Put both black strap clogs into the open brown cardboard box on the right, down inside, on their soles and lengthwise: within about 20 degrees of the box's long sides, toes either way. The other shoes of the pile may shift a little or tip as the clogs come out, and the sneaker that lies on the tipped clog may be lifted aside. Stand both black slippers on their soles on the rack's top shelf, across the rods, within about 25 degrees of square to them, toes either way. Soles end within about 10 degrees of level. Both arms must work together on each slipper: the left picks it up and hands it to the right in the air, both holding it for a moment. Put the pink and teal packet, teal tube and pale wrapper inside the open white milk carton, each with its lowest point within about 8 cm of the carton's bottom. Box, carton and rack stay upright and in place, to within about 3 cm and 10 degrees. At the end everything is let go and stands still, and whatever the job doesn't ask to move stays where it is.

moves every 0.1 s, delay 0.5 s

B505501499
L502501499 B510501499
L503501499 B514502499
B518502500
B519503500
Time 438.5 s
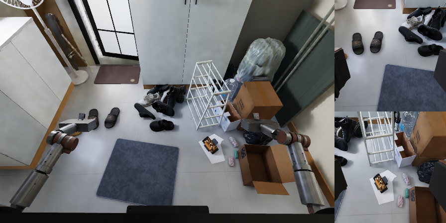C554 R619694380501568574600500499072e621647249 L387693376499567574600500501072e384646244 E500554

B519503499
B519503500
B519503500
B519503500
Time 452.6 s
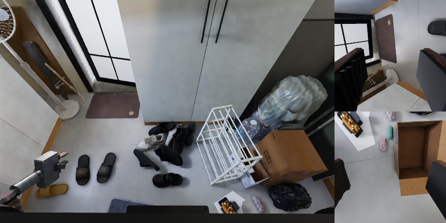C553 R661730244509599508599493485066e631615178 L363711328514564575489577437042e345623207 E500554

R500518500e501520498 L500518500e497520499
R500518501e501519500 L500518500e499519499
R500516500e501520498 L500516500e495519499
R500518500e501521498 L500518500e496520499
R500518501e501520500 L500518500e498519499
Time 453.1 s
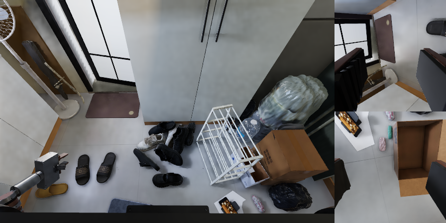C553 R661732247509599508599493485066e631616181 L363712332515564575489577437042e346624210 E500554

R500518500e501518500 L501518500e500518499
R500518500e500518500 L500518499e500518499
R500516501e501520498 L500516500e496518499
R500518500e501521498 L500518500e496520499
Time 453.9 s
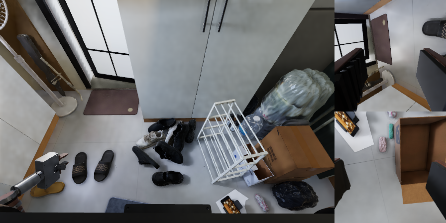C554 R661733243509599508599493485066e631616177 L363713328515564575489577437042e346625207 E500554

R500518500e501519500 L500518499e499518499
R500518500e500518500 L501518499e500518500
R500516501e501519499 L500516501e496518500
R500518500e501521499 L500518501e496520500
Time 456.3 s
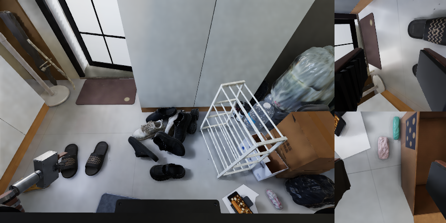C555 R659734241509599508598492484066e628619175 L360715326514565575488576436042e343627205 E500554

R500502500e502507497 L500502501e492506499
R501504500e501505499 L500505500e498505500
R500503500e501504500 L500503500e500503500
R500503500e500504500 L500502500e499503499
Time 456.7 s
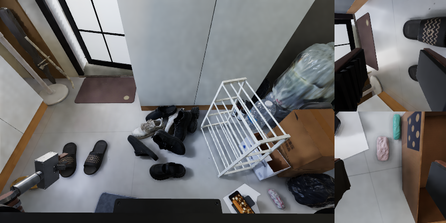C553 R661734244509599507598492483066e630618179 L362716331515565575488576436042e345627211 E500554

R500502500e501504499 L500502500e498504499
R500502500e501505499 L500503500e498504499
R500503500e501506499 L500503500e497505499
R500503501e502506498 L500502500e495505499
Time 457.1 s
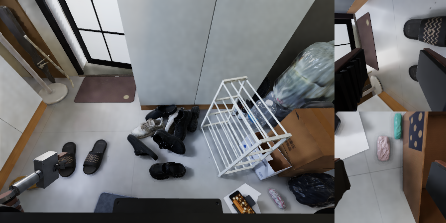C553 R662728246509599508598493484066e632612180 L363708332514564575488576437042e346620211 E500554

R500504500e501505500 L501504500e499505499
R500503500e500504500 L500503500e500504500
R500503500e500504500 L500503500e499504499
R500502500e501504499 L500503500e498504499
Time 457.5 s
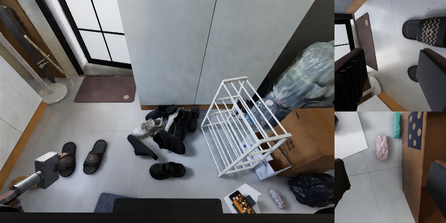C553 R662729246509599508598492484066e632612180 L364709332515564575489577437042e347621211 E500554

R500502500e501505499 L500502500e496504499
R500503500e501506498 L500502500e495504499
R500503501e502506498 L500503500e495505499
R501503500e501504500 L500504500e499504500
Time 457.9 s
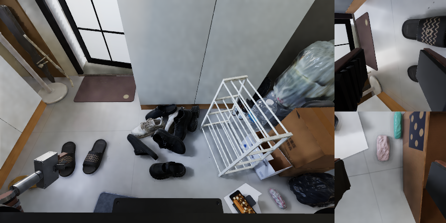C553 R662728245509599507598492484066e632612180 L364709332515565575488576437042e346621211 E500554

Re500502500 Le500502500
Re500502500 Le499501500
Re501502500 Le499501500
Re501501500 Le499501499
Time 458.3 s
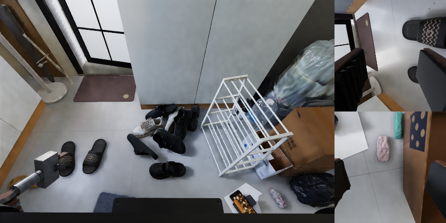C554 R656728239509599508598493483066e626612173 L360708328515564575488577437042e341620207 E500554

Re501502500 Le499501499
hold
hold
hold
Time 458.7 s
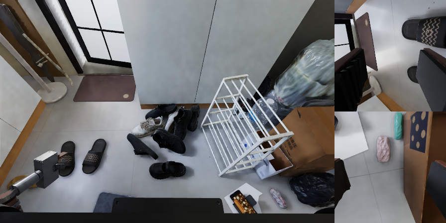C554 R657727239509599508598493483066e626611173 L359707328515564575488577437042e341620207 E500554

hold
R493501500500497500505
R487500501499494500505
R492500500499496500500
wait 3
R500507501e501507500 L500507500e501508500
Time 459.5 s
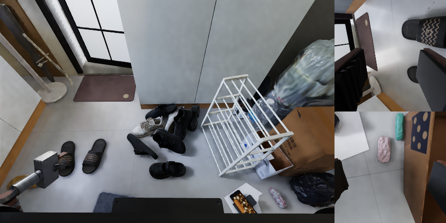C554 R655727240509599508599492487071e626611173 L359707328515564575488577437042e341620207 E500554

R500514500e500514500 L500514500e501515500
R499516500e501518498 L500516501e496518499
R500518500e501520498 L500518500e496520499
R500518500e500519499 L500518499e499519499
R500516501e501519497 L500516500e495519499
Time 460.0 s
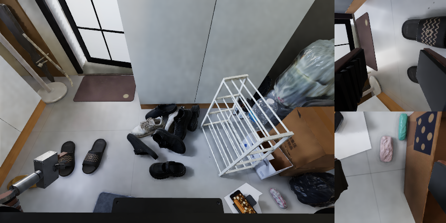C554 R654728238509599507599492488071e626613173 L359709327515565575487576437042e341621207 E500554

R500518500e501520497 L500518500e495520499
R500518499e501518498 L500518500e498519500
R500516500e501520497 L500516501e494519499
R500518500e501521497 L500518500e494520499
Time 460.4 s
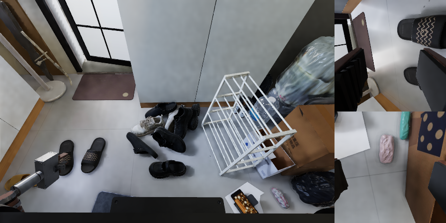C554 R658733243509599507599492490071e631616178 L362714327514564575489576436042e347625206 E500554

R500518500e501519498 L500518499e497519499
R501518500e500518499 L501518499e500518499
R500516500e501519498 L500516501e496518499
R500518500e501520497 L500518500e496520499
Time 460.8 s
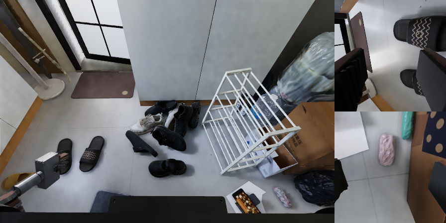C554 R654732244508599508599492490071e627615178 L360712330515564575489577437042e344624209 E500554

R500518500e500518499 L500518500e498519499
R500516501e501519497 L500516501e495519499
R500518500e501520497 L500518500e495520499
R500518500e500519498 L500518499e498519499
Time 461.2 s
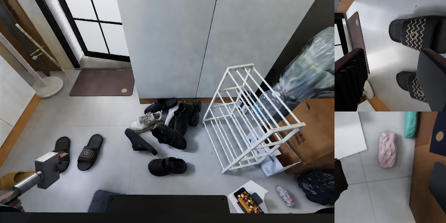C554 R655733243508599508599492490071e628616177 L360713328514564575489577437042e344625207 E500554

R500516500e501520497 L500516500e494519499
R501518500e501521497 L500518500e494520499
R501518500e501519498 L500518500e496519499
R500518499e500518499 L501518500e499518500
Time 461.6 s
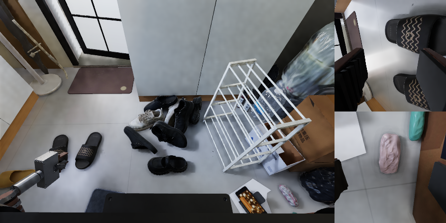C553 R656737241509599507599492488071e628621175 L361717330515564575488577437042e344629209 E500554

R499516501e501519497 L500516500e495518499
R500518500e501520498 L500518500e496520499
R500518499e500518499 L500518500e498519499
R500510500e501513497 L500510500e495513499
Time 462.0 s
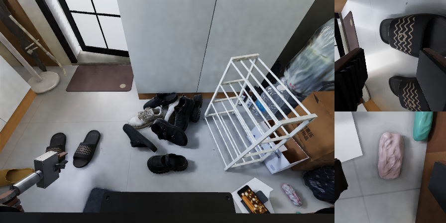C554 R659732246509599508599492490071e632616179 L363713329514565575488576436042e347625208 E500554

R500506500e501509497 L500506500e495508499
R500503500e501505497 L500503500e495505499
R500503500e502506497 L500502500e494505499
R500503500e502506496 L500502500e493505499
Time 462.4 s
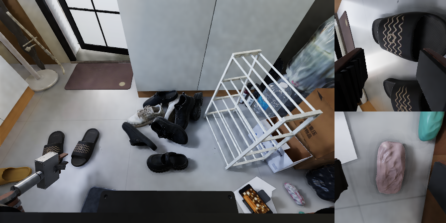C554 R657733242509599507599492490071e630615176 L362713327514564575489576437042e346624207 E500554

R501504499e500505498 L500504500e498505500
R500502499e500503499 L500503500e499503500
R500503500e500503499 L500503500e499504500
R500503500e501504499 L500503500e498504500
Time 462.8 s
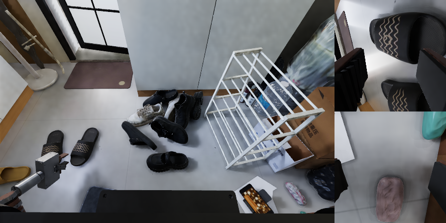C555 R657733244508599507599493490071e630616178 L362713329514564576489577437042e346625207 E500554

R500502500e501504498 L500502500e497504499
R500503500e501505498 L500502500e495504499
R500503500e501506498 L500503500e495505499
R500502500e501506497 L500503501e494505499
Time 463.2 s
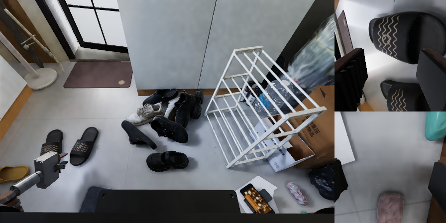C554 R660728245509599507599492490071e632612179 L364709330514565575488576436042e348620210 E500554

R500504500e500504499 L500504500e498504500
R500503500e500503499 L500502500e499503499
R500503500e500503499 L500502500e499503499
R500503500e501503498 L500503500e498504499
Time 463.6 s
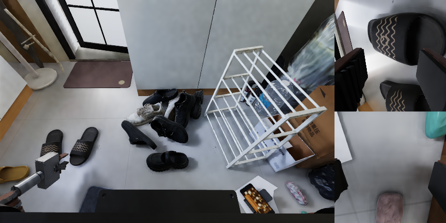C554 R659729245508599507599493490071e632612179 L365709331515564575489577437042e348621210 E500554

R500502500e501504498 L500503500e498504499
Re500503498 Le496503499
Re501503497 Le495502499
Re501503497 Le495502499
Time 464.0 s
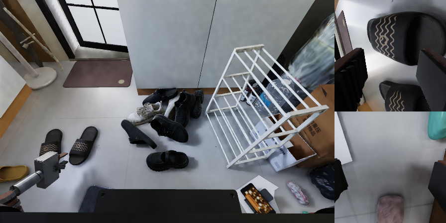C554 R653731238509599507599492489071e626615172 L358712324515565575488576437042e341624203 E500554

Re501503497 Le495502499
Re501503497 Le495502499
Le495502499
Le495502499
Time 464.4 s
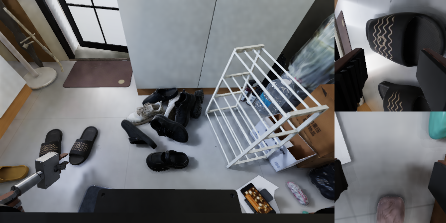C554 R653732238509599507599492489071e626615172 L358713324515565575488576437042e342624204 E500554

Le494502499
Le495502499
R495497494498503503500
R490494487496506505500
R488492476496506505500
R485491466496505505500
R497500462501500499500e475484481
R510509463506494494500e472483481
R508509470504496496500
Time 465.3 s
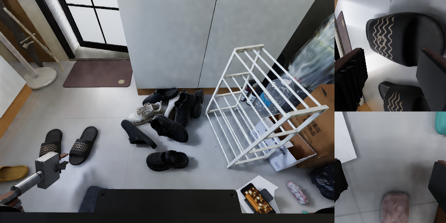C554 R651731236505600504599496485071e624614171 L358713324515565575488576437042e342624203 E500554

R506508479502497497500
R504504490
R500501497e494502500
Re493504501
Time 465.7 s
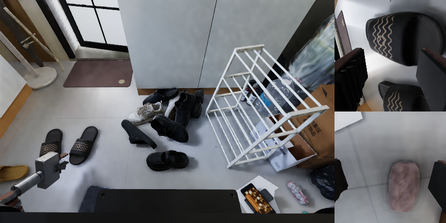C554 R650730221506600507599495486071e620608165 L358713324515565575488576437042e342624204 E500554

hold
hold
hold
hold
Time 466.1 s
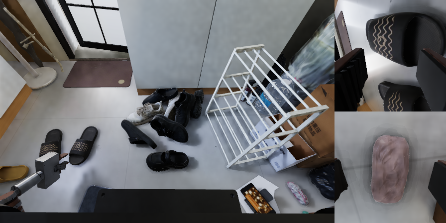C554 R651732215508599508599493490071e617605162 L358713324515565575488576437042e342624204 E500554

R500504493497501500500
R499508487495501501500
R499512486495500501500
R499515485494500500500e487515508
R500514492497501500500e484516509
R499513501
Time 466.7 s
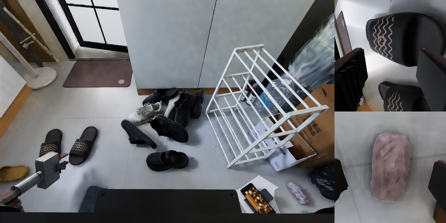C554 R651733214508600506599493489071e615606163 L358713324515565575488576437042e342624204 E500554

R500507501
hold
hold
hold
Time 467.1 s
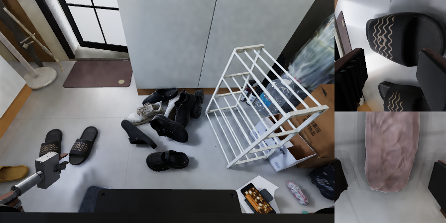C554 R651738208507600499599493488071e613610165 L358713324515565575488576437042e342624204 E500554

R500500500500499500460
R500500499500499500460
R500501500500500500460
R500500500500500500460
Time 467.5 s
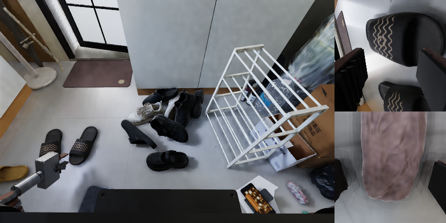C554 R651740208507600499599493488071e612612166 L358713324515565575488576437042e342624204 E500554

R500500500500500500460
R500501500500500500460
hold
hold
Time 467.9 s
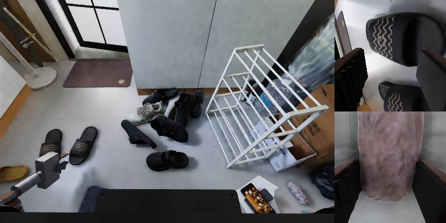C554 R651740209507600500599493488042e612612166 L358713324515565575488576437042e342624204 E500554

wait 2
R499489500
R499478500
R495472512498497501490
R489468524496495502490e489503500
R487477543496491502490e495520514
R486488556496487503490
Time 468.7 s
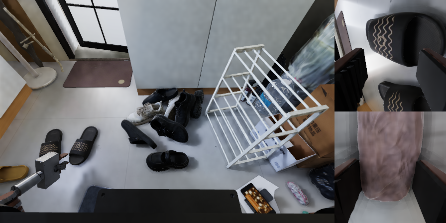C554 R650738210507600500599493489042e611611166 L358713324515565575488576437042e342624204 E500554

R494487561497483504490
R502482561497481504490
R508478559499480503490e542522536
R512476558501479503490e544517537
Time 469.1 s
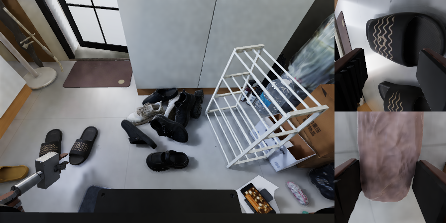C554 R646726218504600493600496497042e613612167 L358713324515565575488576437041e342624204 E500554

R515474555501478503490
R519472555502476503490
R520470553503476503490
R520470552504476502490
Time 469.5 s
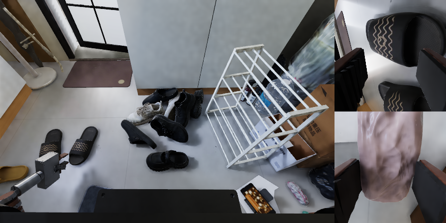C554 R645719243500599489597503525042e628622180 L358713324515565575488576437041e342624204 E500554

R519470552504475502490
R518470552505474502490
R517471553506474501490
R516473553506475500490
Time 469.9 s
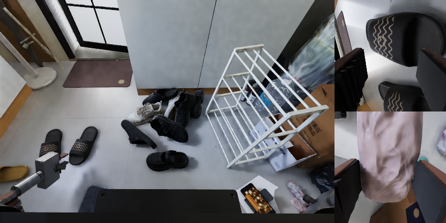C554 R652706266498600491582507557042e648624196 L358713324515565575488576437041e342624204 E500554

R513475555506475500490
R511476557507474499490
R509479559508474498490
R507483559507475498490
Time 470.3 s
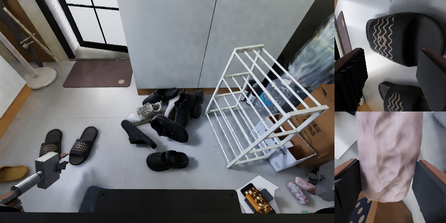C554 R659695285497600496557505582042e663620211 L358713324515565575488576437041e342624204 E500554

R504487560507477497490
R503490562508478497490
R501494559508481497490
R500497556507483496490
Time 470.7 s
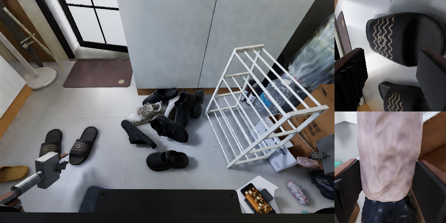C554 R665683313497600507515494599042e676613232 L358713324515565575488576437041e342624204 E500554

R500497543505487497490e499492531
R499498529503493498490
R499499514502497499490
R499499504
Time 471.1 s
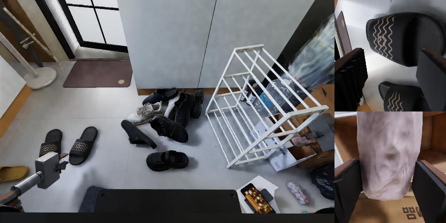C554 R667680339497599517481483597041e680608249 L358713324515565575488576437041e342624204 E500554

hold
hold
hold
R498511501
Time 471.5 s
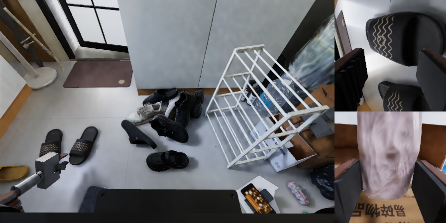C554 R667679352499597522467479592041e679606259 L358713324515565575488576437041e342624204 E500554

R497521503
R494532505
R493540507
R494542507
R496540507
R497540506
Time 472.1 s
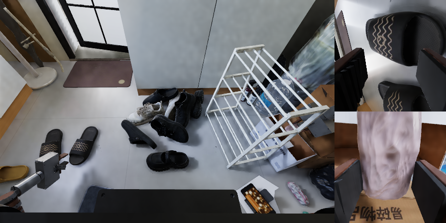C554 R666684352499598522467479592041e677608260 L358713324515565575488576437041e342624204 E500554

R498541505
R498542505
R498542506
R497541505
